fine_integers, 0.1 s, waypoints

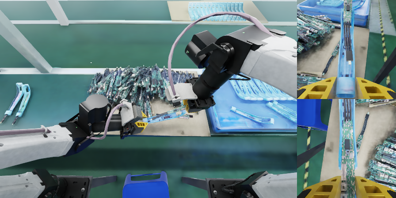R 258 -130 157, -6 20 -98, 98 22 -1, 14. L 222 20 97, 20 -91 -37, -97 -23 3, 20. Camera 57 -1 559, 49 1 -87, 2 -100 -1
25775,-13016,15664,-18551,-23099,-1866,1379,22212,1975,9691,16928,-13050,11112,2035

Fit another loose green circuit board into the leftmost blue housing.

26045,-13140,14720,-18600,-23040,-1731,0,22132,2053,9692,16898,-13161,11091,860
